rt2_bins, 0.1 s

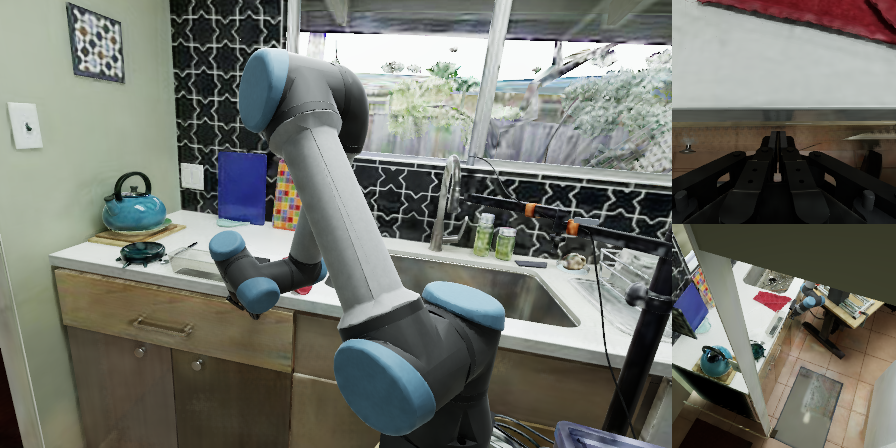R 551 -56 188, 21 -45 -87, -90 -43 0, 1. Camera -123 483 703, 59 -76 -27, -78 -62 7

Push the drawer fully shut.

0 127 130 129 128 128 128 130
